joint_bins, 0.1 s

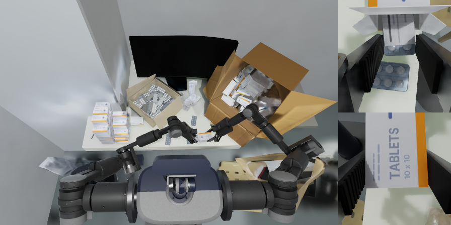R joints -52 46 49 -101 83 86 -57, 406 -228 59, -5 50 -86, 99 10 0, 51. L joints -119 -110 157 -87 -25 88 7, 395 -142 58, 4 -45 -89, -100 -10 0, 34. Camera -93 34 1283, 49 -1 -87, -2 -100 0

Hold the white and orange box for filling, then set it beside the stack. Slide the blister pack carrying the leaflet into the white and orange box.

128 128 128 128 128 128 128 168 128 128 128 129 128 127 128 109
